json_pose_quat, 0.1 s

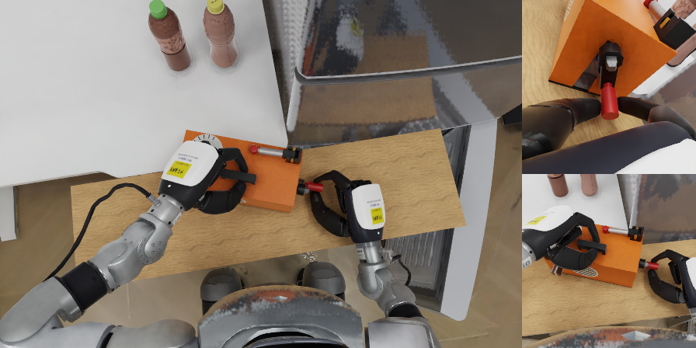R 266 -103 44, 51 77 -38, 80 -27 54, 16, tips -19 105 185, -18 135 193, -18 100 111, -38 101 108, -57 106 101. L 275 47 132, 0 -78 -63, 97 -16 19, 16, tips 9 107 186, 12 138 193, 12 102 112, 31 108 109, 50 113 101. Camera 117 22 891, 21 -1 -98, -5 -100 0
{"right": {"position": [0.266, -0.103, 0.044], "rotation": [0.100, -0.579, -0.596, -0.548], "gripper": 0.016, "thumb": [-0.019, 0.105, 0.185], "index": [-0.018, 0.135, 0.193], "middle": [-0.018, 0.100, 0.111], "ring": [-0.038, 0.101, 0.108], "little": [-0.057, 0.106, 0.101]}, "left": {"position": [0.275, 0.047, 0.132], "rotation": [0.338, 0.714, 0.554, -0.265], "gripper": 0.016, "thumb": [0.009, 0.107, 0.186], "index": [0.012, 0.138, 0.193], "middle": [0.012, 0.102, 0.112], "ring": [0.031, 0.108, 0.109], "little": [0.050, 0.113, 0.101]}}

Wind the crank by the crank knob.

{"right": {"position": [0.259, -0.101, 0.040], "rotation": [0.098, -0.580, -0.595, -0.548], "gripper": 0.000, "ring": [-0.038, 0.101, 0.107]}, "left": {"position": [0.273, 0.048, 0.129], "rotation": [0.331, 0.714, 0.558, -0.266], "gripper": 0.000, "thumb": [0.010, 0.106, 0.187], "little": [0.049, 0.113, 0.101]}}
